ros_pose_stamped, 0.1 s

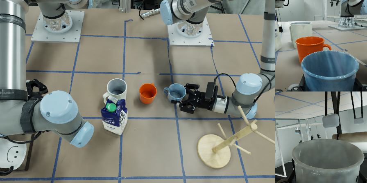R 543 -373 221, -51 -86 -4, 85 -51 14, 85. L 451 230 34, -33 -92 -22, -94 34 0, 70. Camera 873 13 791, -50 6 -86, 2 100 6
right_pose: {position: {x: 0.5432, y: -0.3730, z: 0.2205}, orientation: {x: 0.651, y: 0.313, z: -0.575, w: 0.384}}
right_gripper: {position: 0.0854}
left_pose: {position: {x: 0.4506, y: 0.2301, z: 0.0339}, orientation: {x: 0.450, y: -0.640, z: 0.359, w: 0.509}}
left_gripper: {position: 0.0699}

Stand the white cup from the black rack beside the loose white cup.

right_pose: {position: {x: 0.5171, y: -0.3579, z: 0.2140}, orientation: {x: 0.695, y: 0.326, z: -0.583, w: 0.265}}
right_gripper: {position: 0.0457}
left_pose: {position: {x: 0.4506, y: 0.2301, z: 0.0339}, orientation: {x: 0.449, y: -0.641, z: 0.360, w: 0.508}}
left_gripper: {position: 0.0876}
